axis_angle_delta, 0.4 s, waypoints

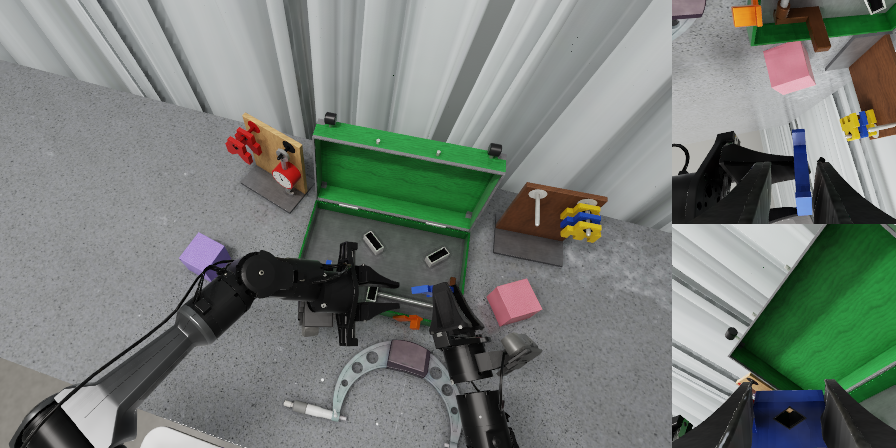R 393 -89 195, 89 45 5, 31 -51 -80, 35. L 368 -6 183, 35 -80 -48, 93 27 23, 25. Camera 156 12 807, 43 13 -89, 29 -96 0

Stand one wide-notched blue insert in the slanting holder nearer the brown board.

right rotation: 0.92 0.38 0.02 0.1; gripper: 2.0
left position: 0.3 -0.7 2.1; rotation: -0.92 0.29 0.26 6.1; gripper: 2.6
